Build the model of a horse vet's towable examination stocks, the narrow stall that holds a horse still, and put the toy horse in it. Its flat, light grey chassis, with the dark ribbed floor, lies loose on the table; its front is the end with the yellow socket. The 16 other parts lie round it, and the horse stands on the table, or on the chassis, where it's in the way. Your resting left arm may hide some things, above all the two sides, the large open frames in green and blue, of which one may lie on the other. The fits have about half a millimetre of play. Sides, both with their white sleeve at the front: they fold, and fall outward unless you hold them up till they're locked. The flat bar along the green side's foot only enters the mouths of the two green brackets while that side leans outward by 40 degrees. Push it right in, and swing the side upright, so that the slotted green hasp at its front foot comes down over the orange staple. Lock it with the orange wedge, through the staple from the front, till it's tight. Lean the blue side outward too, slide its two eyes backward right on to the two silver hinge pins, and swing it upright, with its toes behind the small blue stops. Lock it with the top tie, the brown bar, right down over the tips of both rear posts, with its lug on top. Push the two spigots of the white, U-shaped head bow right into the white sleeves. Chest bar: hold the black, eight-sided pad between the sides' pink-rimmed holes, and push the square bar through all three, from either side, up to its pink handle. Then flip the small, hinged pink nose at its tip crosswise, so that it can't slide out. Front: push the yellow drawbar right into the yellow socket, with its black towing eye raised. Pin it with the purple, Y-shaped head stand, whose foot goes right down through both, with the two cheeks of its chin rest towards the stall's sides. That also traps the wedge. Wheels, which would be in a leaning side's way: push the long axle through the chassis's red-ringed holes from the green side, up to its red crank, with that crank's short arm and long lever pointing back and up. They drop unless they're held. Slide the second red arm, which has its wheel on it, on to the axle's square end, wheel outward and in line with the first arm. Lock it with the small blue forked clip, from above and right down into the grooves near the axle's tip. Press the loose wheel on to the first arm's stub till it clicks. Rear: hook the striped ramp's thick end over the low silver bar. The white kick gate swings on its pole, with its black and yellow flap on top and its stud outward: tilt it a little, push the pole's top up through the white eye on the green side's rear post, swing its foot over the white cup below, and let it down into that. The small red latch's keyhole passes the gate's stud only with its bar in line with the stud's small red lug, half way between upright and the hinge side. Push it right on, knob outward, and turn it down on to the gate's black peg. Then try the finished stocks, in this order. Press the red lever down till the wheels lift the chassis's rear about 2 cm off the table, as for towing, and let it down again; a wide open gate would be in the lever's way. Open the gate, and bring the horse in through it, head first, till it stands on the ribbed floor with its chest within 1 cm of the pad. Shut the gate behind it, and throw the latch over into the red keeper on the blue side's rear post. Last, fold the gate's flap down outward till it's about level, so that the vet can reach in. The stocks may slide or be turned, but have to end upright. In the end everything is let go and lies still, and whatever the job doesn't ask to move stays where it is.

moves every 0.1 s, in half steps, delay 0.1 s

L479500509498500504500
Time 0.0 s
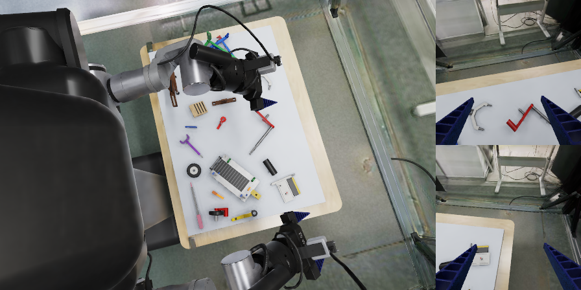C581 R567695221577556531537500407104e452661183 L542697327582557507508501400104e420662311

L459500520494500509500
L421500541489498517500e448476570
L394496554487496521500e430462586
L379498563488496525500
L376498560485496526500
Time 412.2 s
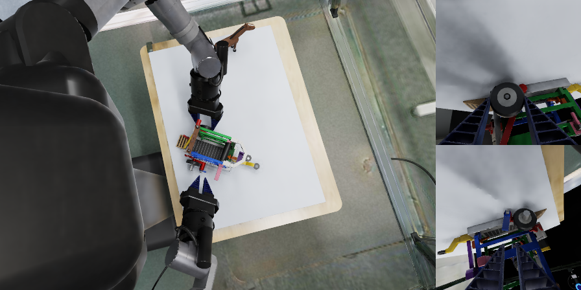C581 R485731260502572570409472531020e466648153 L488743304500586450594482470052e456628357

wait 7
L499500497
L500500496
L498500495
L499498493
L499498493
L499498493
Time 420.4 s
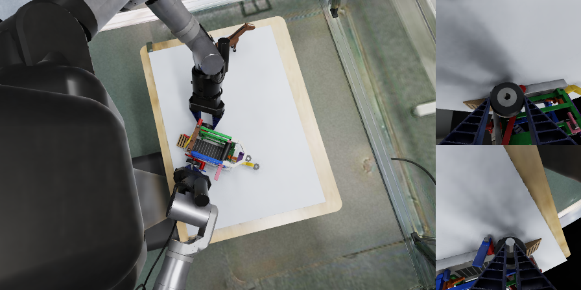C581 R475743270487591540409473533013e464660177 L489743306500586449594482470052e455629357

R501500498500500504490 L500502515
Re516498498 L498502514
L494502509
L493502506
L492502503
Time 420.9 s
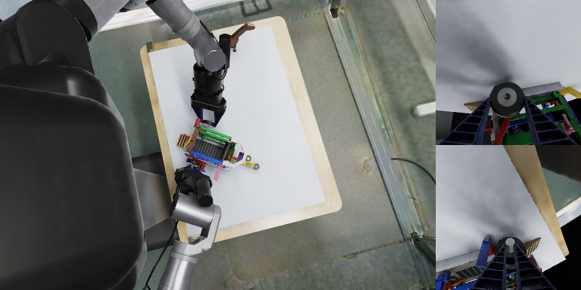C581 R475743270485590541410471532013e467660177 L490743308501586449594482470052e455629357

L492502503
L492502503
L491502505
L491502505
L494502504
L495502502
L495502502
L494502504
L494502504
L495502502
L495502502
L494502504
L494502504
L495502502
L495502502
L494502504
L494502504
L495502502
L495502502
L494502504
L494502504
L495502502
L495504502
L494504504499504502490
L492504503
L497504503499504502490
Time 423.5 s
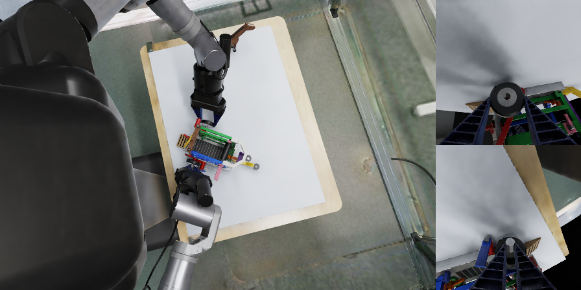C581 R475743270485590541410471533013e467660177 L490743308499586449593482469052e455629357

R500498500 L495504502
L497502503498502499490
hold
L495502502
L497502501
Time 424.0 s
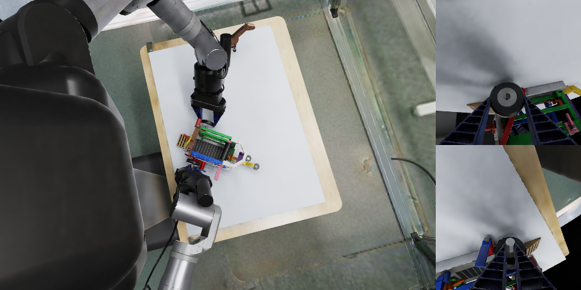C581 R475743270485590540410471533013e467660177 L490743308499585448593481467052e455630356

L497502503
L497502503
L497502503
L496502500
L496502500
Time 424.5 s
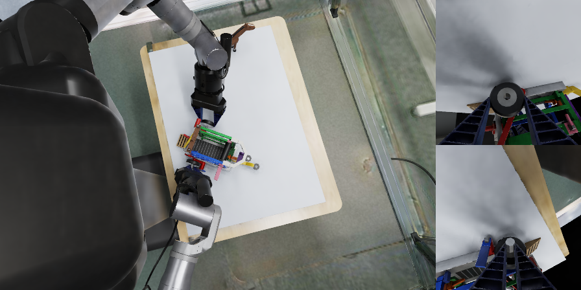C581 R475743270485590540410471533013e467660177 L490743309499585448593481467052e455630356

L496502500
L496502500
L495502502
L495502502
L497500503
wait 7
L499502497
hold
L498502495498502499490
L497502492
L498500488
L497500486
L497500490
L497500492
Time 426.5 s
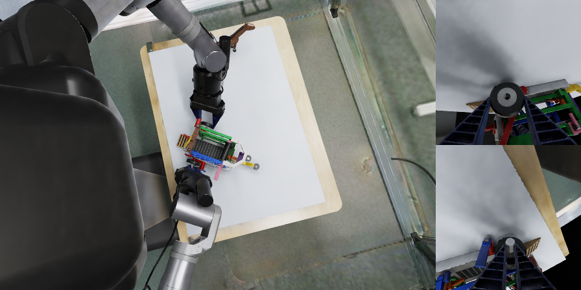C581 R475743270485590540410471533013e467660177 L489743306498585447592481467052e455630356

L496500490
L497500492
L496500490
L496500488
L497500490
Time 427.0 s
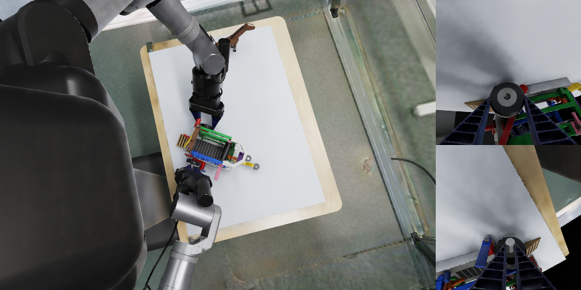C581 R475743270485590540410471533013e467660177 L488743305499585447592481467052e455630356

L497500490
L495500487
L496500490
hold
hold
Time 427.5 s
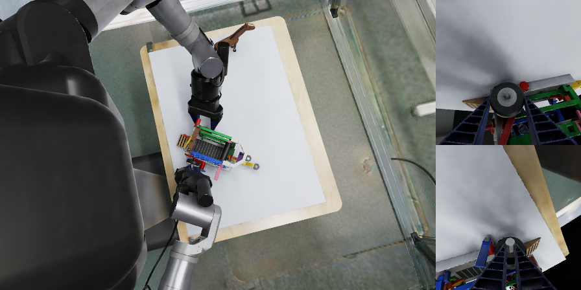C581 R475743270485590540410471533013e467660177 L487743302498585447592481467052e455630356

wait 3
L499500497
L498500495
L497498490
L495498487
L494498483
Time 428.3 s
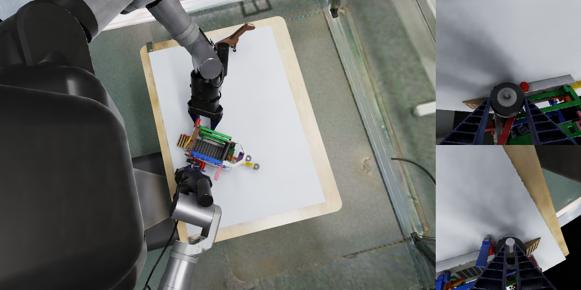C581 R475743270485590540410471533013e467660177 L487744302499585448592481466052e456630356

L491498479
L490496477
L491496475
L489496474
L488496471
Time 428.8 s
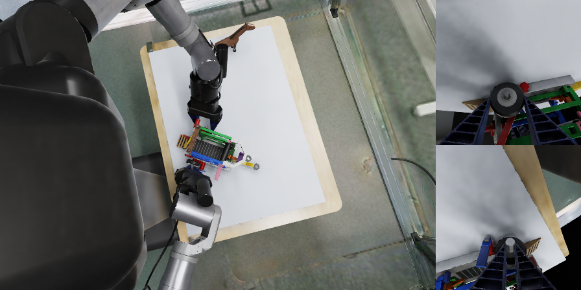C581 R475743270485590540410471533013e467660177 L487744302500586449592481467052e456629357

L488494471
L486494471
L486494471
L486494471
L485494468495502502490
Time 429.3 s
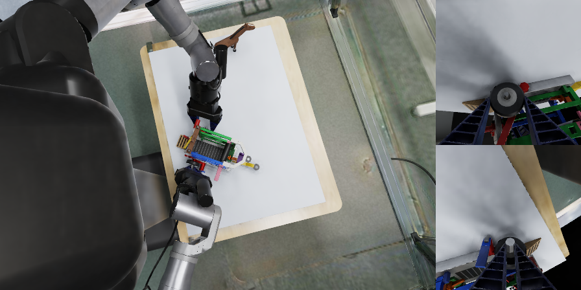C581 R475743269485591540410471533013e467660177 L487744302500586450592481467052e456629357

L485494468495502502490
R501498503 L485494468494502504490
R502498505 L485494468494502504490
R502498505 L485494468492504503490
R502498505 L500500500500500500490
